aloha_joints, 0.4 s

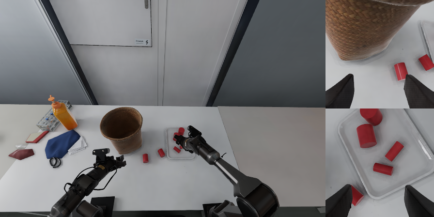R joints 33 83 -58 -12 43 67, 322 -154 178, 46 8 -88, -44 -85 -30, 61. L joints -25 43 -24 8 26 -37, 228 214 195, 72 -23 -65, -6 -96 28, 58. Camera -59 -5 897, 68 -2 -73, 0 -100 3
[-0.440, 0.756, -0.426, 0.139, 0.453, -0.649, 0.58, 0.584, 1.441, -1.007, -0.206, 0.751, 1.169, 0.61]

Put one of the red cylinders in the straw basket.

[-0.660, 1.185, -0.689, 0.194, 0.628, -0.929, 0.60, 0.438, 0.913, -0.600, -0.026, 0.357, 0.926, 0.61]
